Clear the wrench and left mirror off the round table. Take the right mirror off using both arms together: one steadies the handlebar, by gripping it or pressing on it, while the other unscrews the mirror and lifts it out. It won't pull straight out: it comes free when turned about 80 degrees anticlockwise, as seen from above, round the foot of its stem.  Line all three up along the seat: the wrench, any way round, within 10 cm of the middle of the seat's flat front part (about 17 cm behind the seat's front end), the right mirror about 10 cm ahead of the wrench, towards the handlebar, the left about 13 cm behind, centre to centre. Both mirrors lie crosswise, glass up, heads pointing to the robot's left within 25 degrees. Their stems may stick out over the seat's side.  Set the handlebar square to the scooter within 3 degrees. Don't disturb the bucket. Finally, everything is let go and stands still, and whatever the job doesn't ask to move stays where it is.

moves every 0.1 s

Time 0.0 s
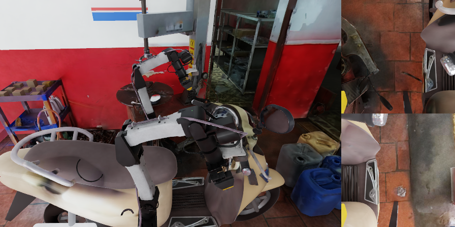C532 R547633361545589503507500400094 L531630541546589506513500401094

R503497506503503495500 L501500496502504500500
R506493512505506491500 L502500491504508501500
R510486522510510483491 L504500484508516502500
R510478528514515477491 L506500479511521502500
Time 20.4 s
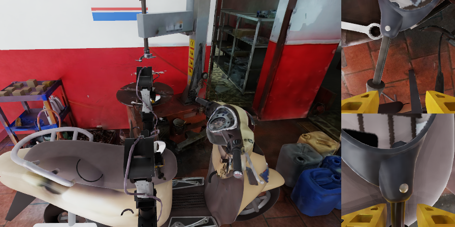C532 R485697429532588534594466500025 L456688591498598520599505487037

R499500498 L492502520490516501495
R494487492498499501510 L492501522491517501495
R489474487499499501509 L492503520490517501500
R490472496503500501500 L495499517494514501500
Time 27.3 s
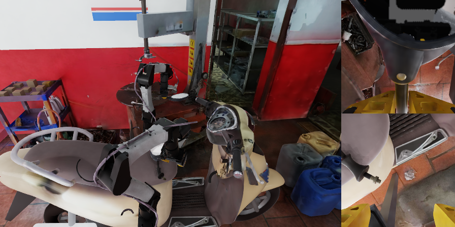C532 R505668406509597524593501463052 L491672578499600505495505400010

L536505436496560503491
L534507436496559504491
L530507434496559504491
L526508433497558504491
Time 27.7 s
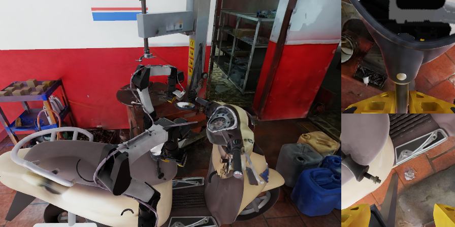C532 R505668406509597524593501463052 L504671560501600505442505419010

L519508430497558504491
L514509429498557505491
L508509428498557505491
L504510429499556506491
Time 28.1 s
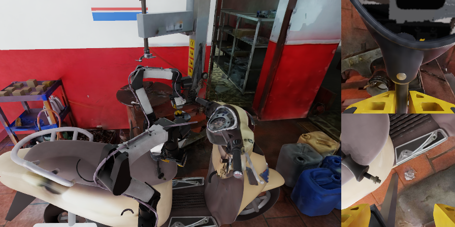C532 R505668406509597524593501463052 L513669536504600504404506471010

L497511428499556506491
L494511428500556506491
L487511426501555506491
L484510425501555506491
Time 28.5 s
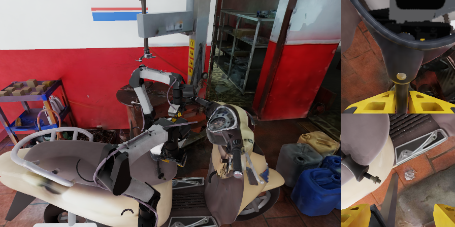C532 R505668406509597524593501463052 L512670506506600502409505541010

L479510425502554506491
L477508425502553505491
L470506427502551503491
L464506429502549503491
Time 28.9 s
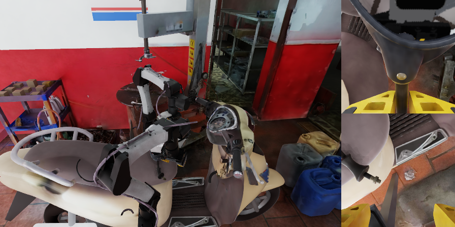C532 R505668406509597524593501463052 L504670483504600501443502582010

L457507432502546502491
L454508434502544502491
L450509437502541502491
L448510438502539502491
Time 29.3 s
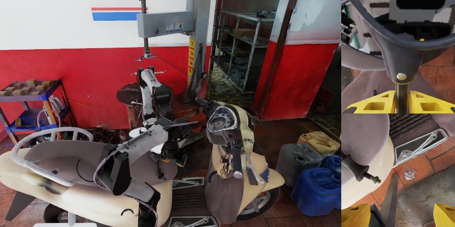C532 R505668406509597524593500463052 L486670458504600499496501600010

L444512442503536501491
L440514445503534501491
L435516451503532501491
L433517455503530501491
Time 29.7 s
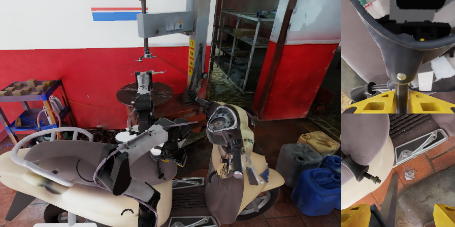C532 R505668406509597524593500463052 L466672440503600498534501594010

L430524464503528501491
L428530471503526500491
L440541483504520500491
L454550490504515500491
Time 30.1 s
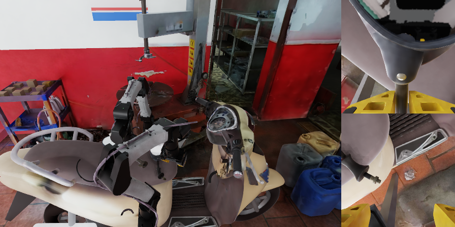C532 R505668406509597524593500463052 L443678429502600494558504582010

L476549498505508500491
L490549507508504499491
L497544513509503499491
L497539513508502499491
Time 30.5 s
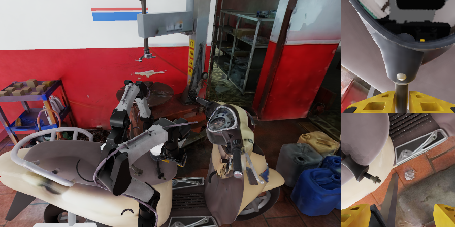C532 R505668406509597524593500463052 L440686426501600493561505579010

L497533513508502499491
L497530513508502499491
L497527513508502499491
L497525513507502499491
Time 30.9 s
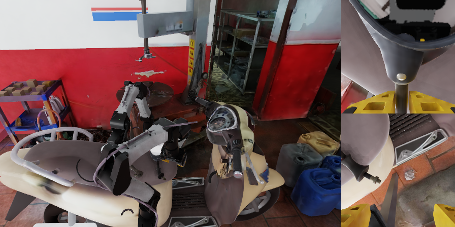C532 R505668406509597524593500463052 L440689427501600493561504579010

L497523513507502499491
L497522513507502499491
L497521513507502499491
L497521512507502499491
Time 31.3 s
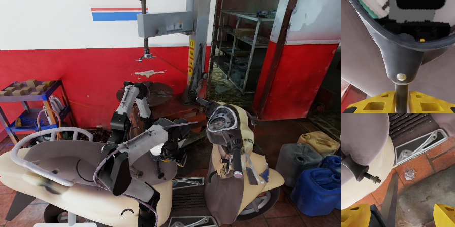C532 R505668406509597524593500463052 L440691427501600494561504579010

L498519511507502499491
L498517509506501499491
L499514508505501498491
L500509506503501498490
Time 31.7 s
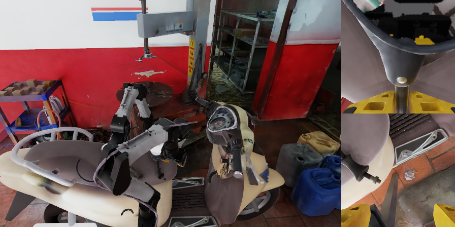C532 R505668406509597524593500463052 L439694429500600498561501579010

L500505503
L501504503
L501504503
L501504503
L501504503
L501504503
L501504503
L501504503
L501504503
L501504503
L501504503501500499530
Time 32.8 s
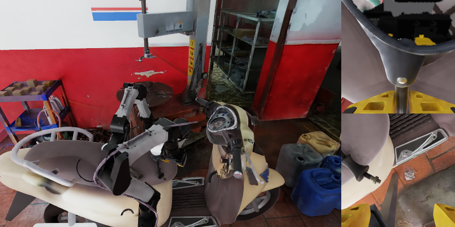C532 R505668406509597524593500463052 L439694429501600498562501579014

L501504503501500499530
L501501501501500499520
L504493494
L504491492496498500500
